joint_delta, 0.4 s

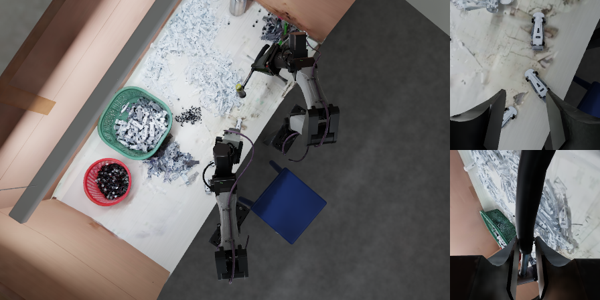R joints -51 72 41 -28 -42 48, 262 -358 119, 76 12 -64, -65 0 -76, 19. L joints -52 74 44 -17 12 11, 182 -32 98, 25 -66 -71, -93 -37 2, 49. Camera 156 35 1294, 3 -4 -100, -84 -54 0

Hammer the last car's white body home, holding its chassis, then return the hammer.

R474530568370605621481 L502501497522510507501
